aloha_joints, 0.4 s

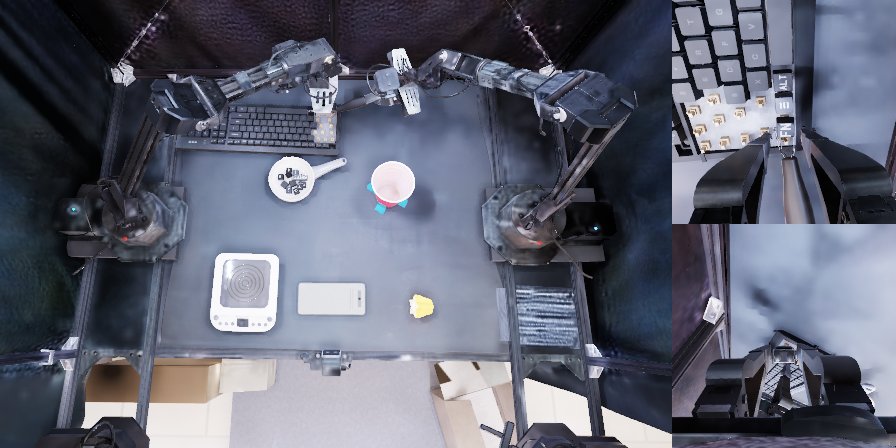R joints -53 13 22 -129 -34 66, 316 -107 88, 11 63 -77, -90 -27 -35, 23. L joints 35 44 -31 0 78 -144, 307 22 46, 0 2 -100, 100 -4 0, 23. Camera -254 -15 1004, 25 1 -97, 1 -100 -1
[0.618, 0.770, -0.548, 0.006, 1.363, -2.514, 0.37, -0.922, 0.235, 0.386, -2.247, -0.601, 1.153, 0.38]

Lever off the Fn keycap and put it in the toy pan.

[0.620, 0.771, -0.538, 0.004, 1.357, -2.514, 0.39, -0.922, 0.235, 0.386, -2.247, -0.601, 1.153, 0.00]
